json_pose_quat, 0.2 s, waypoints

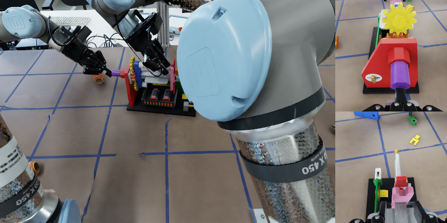R 556 -7 188, -9 -60 -80, -99 17 -1, 42. L 589 214 146, -14 -73 -67, -98 19 0, 0. Camera -16 -11 612, 65 0 -76, -2 -100 -2
{"right": {"position": [0.556, -0.007, 0.188], "rotation": [0.241, 0.609, -0.726, 0.210], "gripper": 0.042}, "left": {"position": [0.589, 0.214, 0.146], "rotation": [0.314, 0.582, -0.703, 0.260], "gripper": 0.000}}

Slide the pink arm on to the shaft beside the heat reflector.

{"right": {"position": [0.563, 0.016, 0.229], "rotation": [0.242, 0.610, -0.725, 0.207], "gripper": 0.041}, "left": {"position": [0.589, 0.215, 0.146], "rotation": [0.312, 0.584, -0.701, 0.265]}}
